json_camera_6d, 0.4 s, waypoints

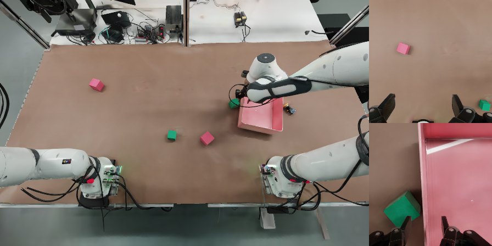R 383 -142 948, 10 38 92, 97 19 -18, 47. L -454 -379 552, -2 31 95, 100 -1 2, 85. Camera 935, -1 -35 -94
{"right": {"position": [0.383, -0.142, 0.948], "rotation": [0.238, -0.906, 0.349, 0.966, 0.185, -0.179], "gripper": 0.047}, "left": {"position": [-0.454, -0.379, 0.552], "rotation": [-0.021, -0.950, 0.311, 1.000, -0.015, 0.024], "gripper": 0.085}}

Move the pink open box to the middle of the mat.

{"right": {"position": [0.384, -0.134, 0.965], "rotation": [0.237, -0.912, 0.334, 0.968, 0.191, -0.165], "gripper": 0.007}, "left": {"position": [-0.454, -0.379, 0.552], "rotation": [-0.021, -0.950, 0.311, 1.000, -0.014, 0.024], "gripper": 0.085}}
